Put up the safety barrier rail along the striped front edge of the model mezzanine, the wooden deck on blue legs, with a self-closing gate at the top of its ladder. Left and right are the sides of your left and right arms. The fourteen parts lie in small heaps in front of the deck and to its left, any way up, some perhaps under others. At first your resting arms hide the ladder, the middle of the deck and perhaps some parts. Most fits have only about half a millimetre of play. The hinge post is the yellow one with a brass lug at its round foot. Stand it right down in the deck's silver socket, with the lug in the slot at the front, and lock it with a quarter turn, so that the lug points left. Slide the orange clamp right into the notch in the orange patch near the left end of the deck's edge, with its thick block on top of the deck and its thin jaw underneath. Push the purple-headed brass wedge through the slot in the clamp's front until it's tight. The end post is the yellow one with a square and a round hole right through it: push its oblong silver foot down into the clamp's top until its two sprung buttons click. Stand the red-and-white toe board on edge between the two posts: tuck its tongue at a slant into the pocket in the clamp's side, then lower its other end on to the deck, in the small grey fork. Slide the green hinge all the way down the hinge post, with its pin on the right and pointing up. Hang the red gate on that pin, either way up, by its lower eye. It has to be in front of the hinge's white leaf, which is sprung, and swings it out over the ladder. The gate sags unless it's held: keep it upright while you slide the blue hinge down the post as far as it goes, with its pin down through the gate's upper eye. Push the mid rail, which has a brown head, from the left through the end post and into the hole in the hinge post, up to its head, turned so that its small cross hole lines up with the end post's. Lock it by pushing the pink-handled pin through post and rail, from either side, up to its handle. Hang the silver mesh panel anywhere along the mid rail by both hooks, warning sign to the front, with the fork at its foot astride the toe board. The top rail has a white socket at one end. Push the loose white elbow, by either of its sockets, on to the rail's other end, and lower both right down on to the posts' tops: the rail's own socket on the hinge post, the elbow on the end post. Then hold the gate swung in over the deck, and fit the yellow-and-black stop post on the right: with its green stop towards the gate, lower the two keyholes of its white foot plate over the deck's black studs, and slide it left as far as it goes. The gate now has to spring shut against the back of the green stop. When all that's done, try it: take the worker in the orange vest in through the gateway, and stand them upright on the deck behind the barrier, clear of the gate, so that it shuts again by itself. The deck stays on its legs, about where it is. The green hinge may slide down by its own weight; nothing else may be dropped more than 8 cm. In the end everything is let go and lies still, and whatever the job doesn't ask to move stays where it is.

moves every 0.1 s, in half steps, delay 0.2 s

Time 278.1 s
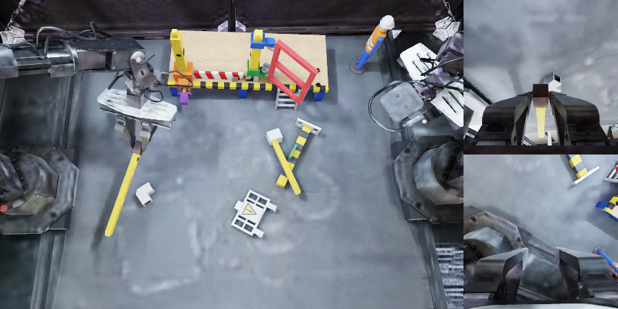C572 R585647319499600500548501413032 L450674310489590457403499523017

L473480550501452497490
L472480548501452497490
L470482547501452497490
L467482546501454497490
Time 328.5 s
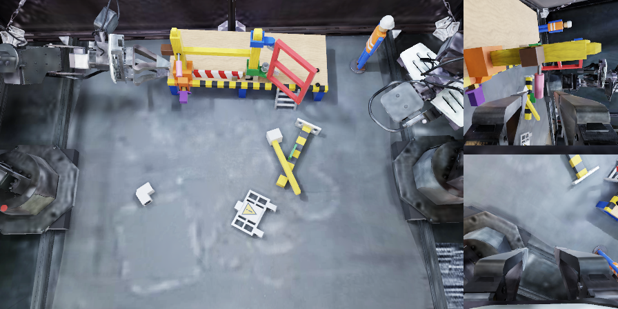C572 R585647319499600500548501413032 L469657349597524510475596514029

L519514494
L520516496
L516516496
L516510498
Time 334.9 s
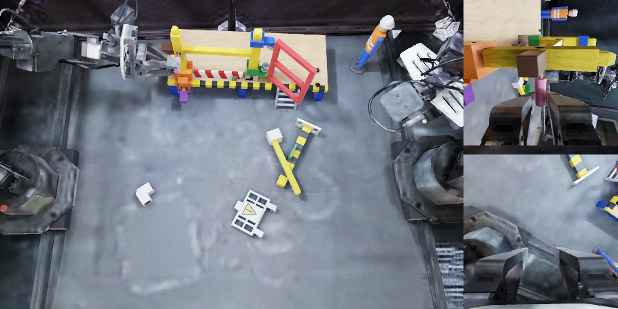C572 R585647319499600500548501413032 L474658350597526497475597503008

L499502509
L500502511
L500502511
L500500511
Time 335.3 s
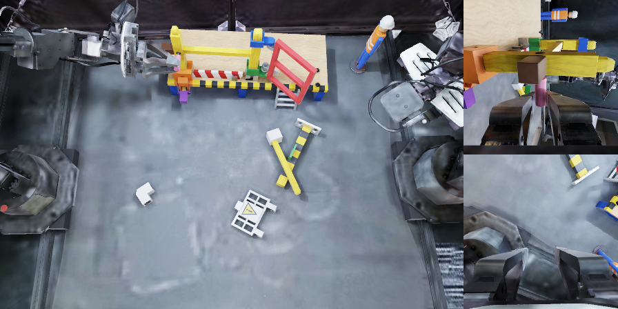C572 R585647319499600500548501413032 L474658351597526497475597503008

L500500515
L500500500500500500492
hold
hold
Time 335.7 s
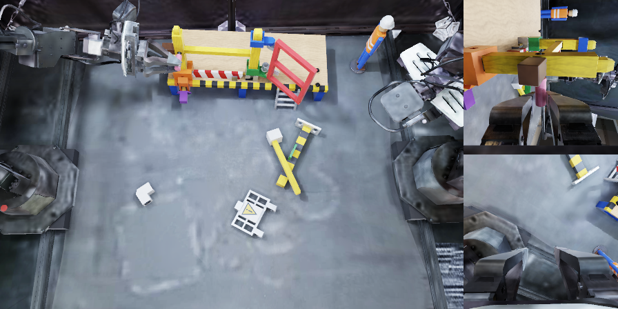C572 R585647319499600500548501413032 L474658351597525495475597503008

hold
L500500500500500500524
L501500502500500500524
L500500500500500500518
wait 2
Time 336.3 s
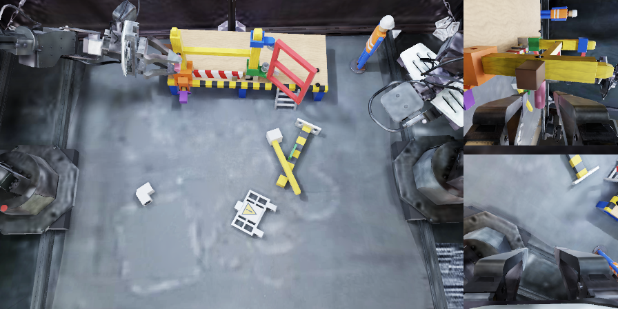C572 R585647319499600500548501413032 L474658352597525495475597503029

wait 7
L497502488
L496502480
L494500474
L496498480
L498498479
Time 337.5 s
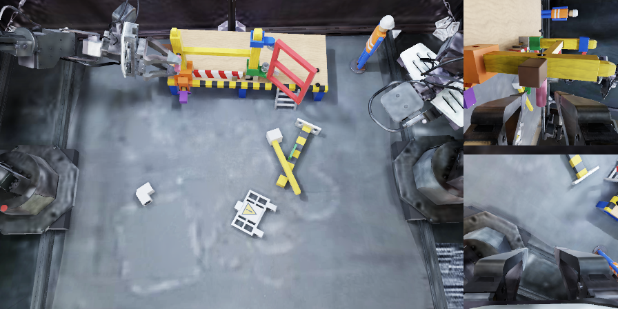C572 R585647319499600500548501413032 L474658351597525496475597502030

L499500477
L497500473
L498502470
L497502473
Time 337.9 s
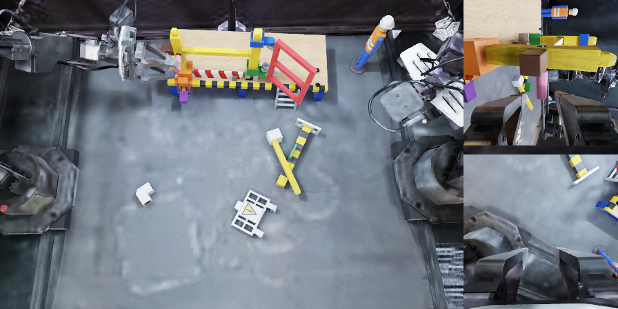C572 R585647319499600500548501413032 L473658349597525496475597502030

L500500480
L500500485
L502500488500502500475
L502502488500502500475
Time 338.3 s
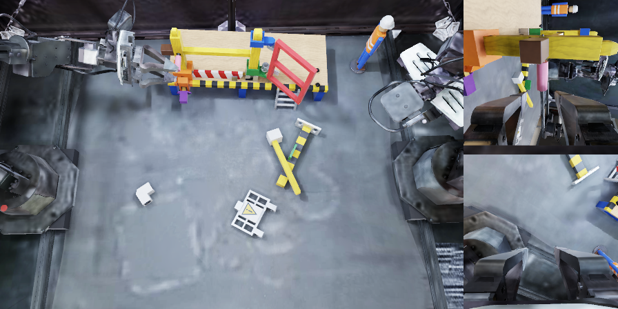C572 R585647319499600500548501413032 L472658347597525496475597502030

L502500488500502500486
L502500488
L501500491
L500500494
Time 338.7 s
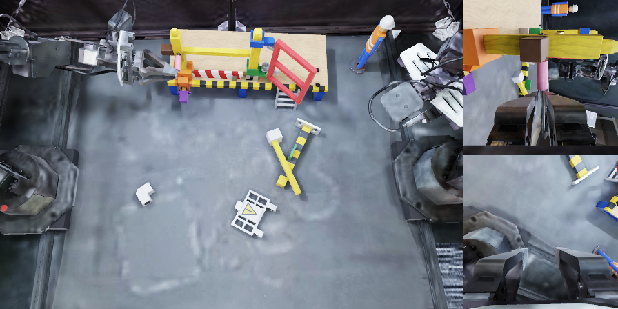C572 R585647319499600500548501413032 L472658346597525496475597502002

hold
hold
hold
hold
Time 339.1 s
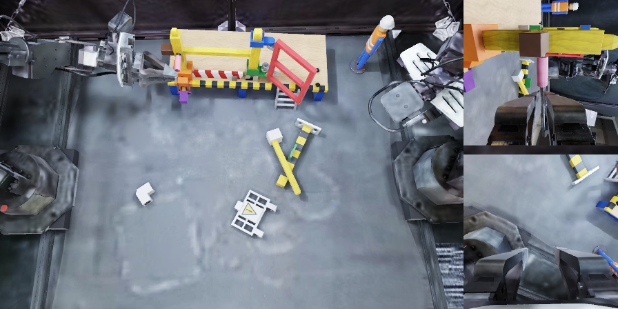C572 R585647319499600500548501413032 L472658345597525495475597502002

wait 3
L502500504
L501498508
L501500513
L502498516
L502496521
L501498523
L502500525
L500502526
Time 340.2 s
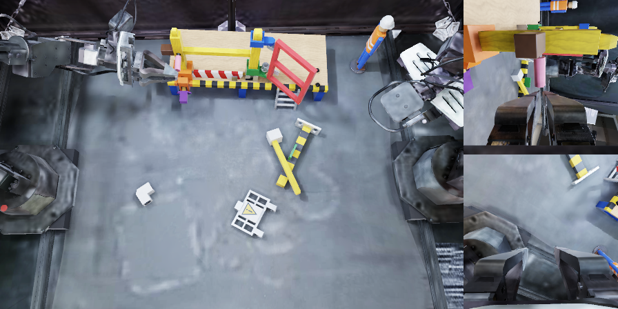C572 R585647319499600500548501413032 L473657345597525494475597504002

L498504522
L499504518
L498504516
L498504516
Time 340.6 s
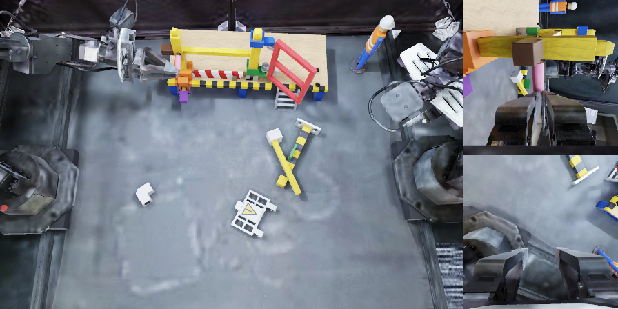C572 R585647319499600500548501413032 L473657347597525494475597504002

L498504516
L497502514
L498502512
L500500500500500500500
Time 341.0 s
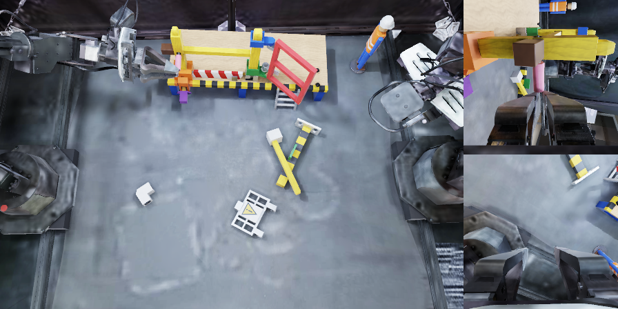C572 R585647319499600500548501413032 L473657347597525494475597503002

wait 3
L498498501
L496496502
L495496504
L496496506
L498496510
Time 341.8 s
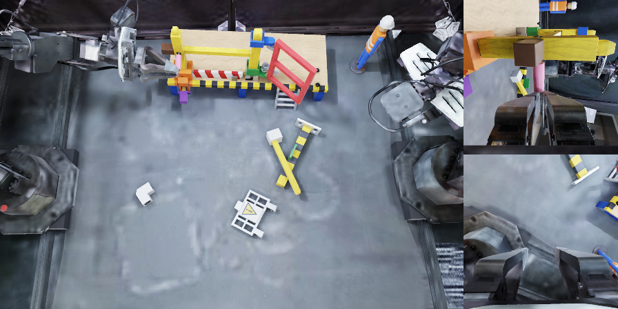C572 R585647319499600500548501413032 L473657347597525493475597503002

L498496512
L498496512
L498496510
L498498510
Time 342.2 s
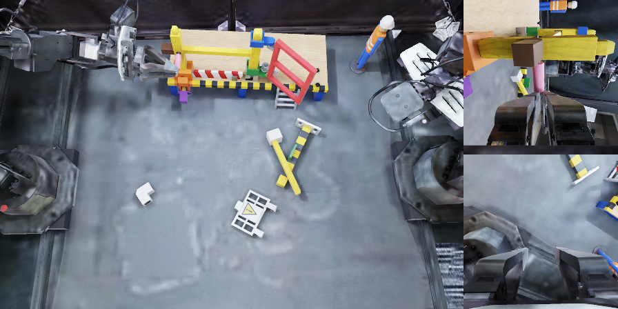C572 R585647319499600500548501413032 L473657347597525493475597503002

L499498507
L503496501
L504498498
hold
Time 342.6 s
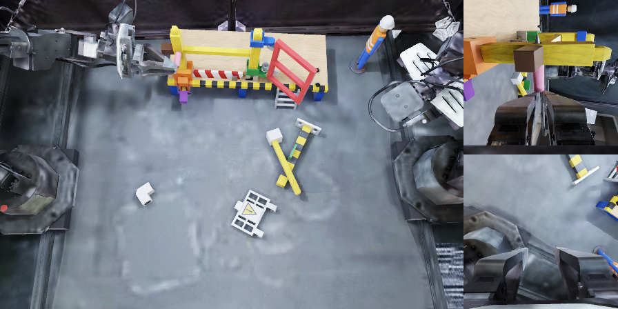C572 R585647319499600500548501413032 L472657349597525494475597503002

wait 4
R474498500500508500513 L486494482
R446494501497518499513 L471488467
R423494497497524499508 L472484449503510501500
R413496495497526499500 L482486440504520505500
